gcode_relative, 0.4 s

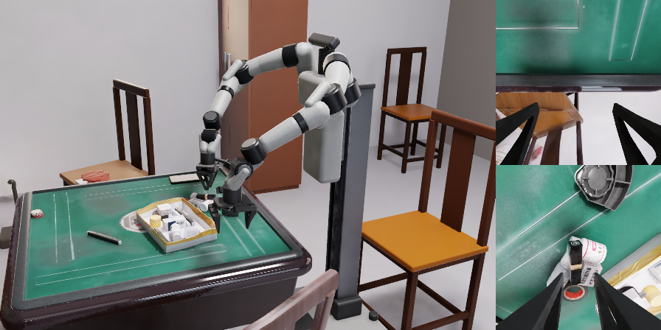R 436 -58 89, 4 8 -100, 52 85 9, 36. L 474 376 128, 0 0 -100, -100 0 0, 89. Camera 890 1712 840, -31 -89 -34, -94 33 0

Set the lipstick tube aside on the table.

T1 G91 G1 X-0.2 Y-0.6 Z-2.2 A0.0 B0.0 C-0.2 S36.0
T2 G91 G1 X0.0 Y0.0 Z0.0 A0.0 B0.0 C0.0 S90.0
